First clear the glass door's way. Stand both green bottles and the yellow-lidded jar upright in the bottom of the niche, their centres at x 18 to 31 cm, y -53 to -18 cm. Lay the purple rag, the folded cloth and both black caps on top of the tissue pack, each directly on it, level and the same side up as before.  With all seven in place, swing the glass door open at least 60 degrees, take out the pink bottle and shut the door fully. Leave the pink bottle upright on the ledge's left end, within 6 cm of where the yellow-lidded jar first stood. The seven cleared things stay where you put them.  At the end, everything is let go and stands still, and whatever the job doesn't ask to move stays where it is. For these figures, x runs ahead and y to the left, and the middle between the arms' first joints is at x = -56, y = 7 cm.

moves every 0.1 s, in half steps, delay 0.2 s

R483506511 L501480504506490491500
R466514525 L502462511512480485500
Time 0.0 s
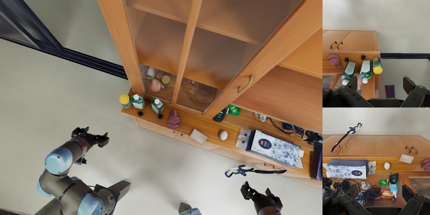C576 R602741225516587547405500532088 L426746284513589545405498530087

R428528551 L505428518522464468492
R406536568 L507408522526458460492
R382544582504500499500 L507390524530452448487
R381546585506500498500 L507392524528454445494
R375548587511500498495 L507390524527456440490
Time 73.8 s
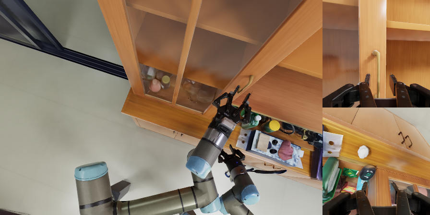C576 R588793270493571570401500489048 L573677312555500583583500445040

L507500510
L502502503
L501500497500500500466
L499500498500500500466
L498498497500500500468
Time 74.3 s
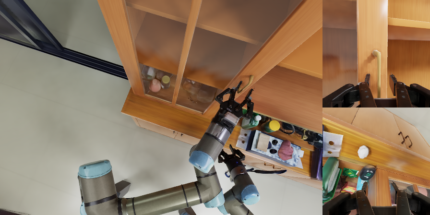C576 R588793270493571570401500489048 L575677315555500583583500445039

L497498495500500500483
L498498494
L503498493
L502498496
L502498496
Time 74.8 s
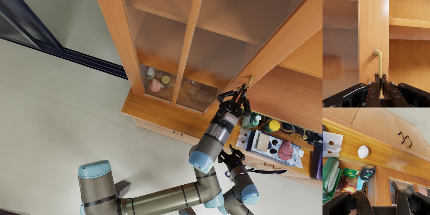C576 R588793270493571570401500489048 L574677315555500584584500445007

L502498496
L502498496
L502498496
L502498496
L501500497
L498500497
L495500486500506500500
L493500478500508500500
L485500460500510500500
L479500447500512500500
L467500426500518500500
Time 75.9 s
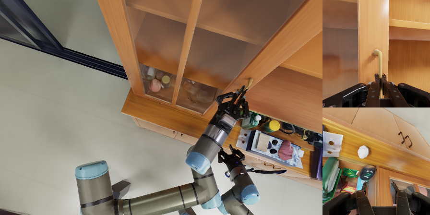C576 R588793270493571570401500489048 L573677312558500581581500442007

L460500416500522500500
L446500399500526500500
L438500390500528500500
L425498382500530500500
L419498384500530500500
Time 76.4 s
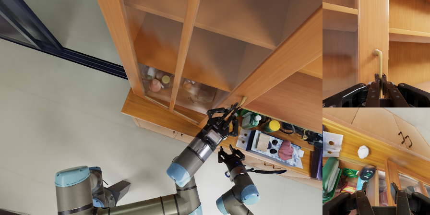C576 R588793270493571570401500489048 L564678295569500572572500431007

R483498514 L410498385500532500500
R466498528 L406498390500532500500
R427498557 L398498395500534500500
R405498577 L396500399500532500500
R381494592 L390500405502534499500
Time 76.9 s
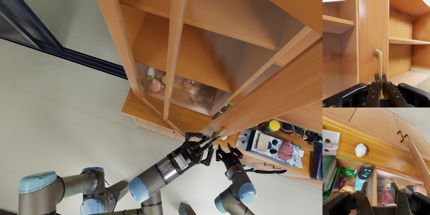C576 R584793273493571570401500490048 L545678270585501553553500415007

R376494596503498501500 L385498412502532499500
R374492595 L380498419500532500500
R372494596504496502500 L378500423500532500500
R374492595503496501500 L374500431500532500500
R372494596506494501500 L370500436500532500500
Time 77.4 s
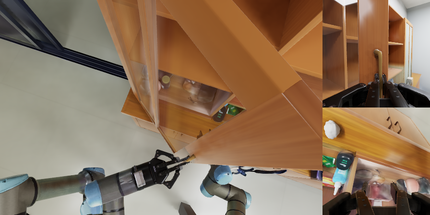C576 R555792295492570571401500489048 L517677248596501528528500404007

R372492596504494499500 L368500444500532500500
R372494596506494501500 L367500450500532500500
R372494596 L375500462500530500500
R372496596504496502500 L384500468500526500500
R372496596503496501500 L406500479500522500500
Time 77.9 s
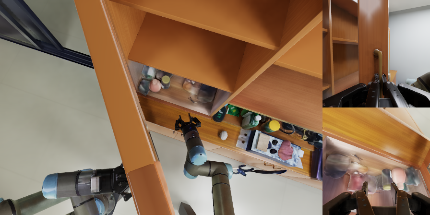C576 R527790316489567574401500484048 L487677236600500504504500400007

R373498598503494501500 L419500485500518500500
R379510604503496501500 L440500490500514500500
R387520611 L452498494500510500500
R418554611503498501500 L476498497
R444574613 L490498500
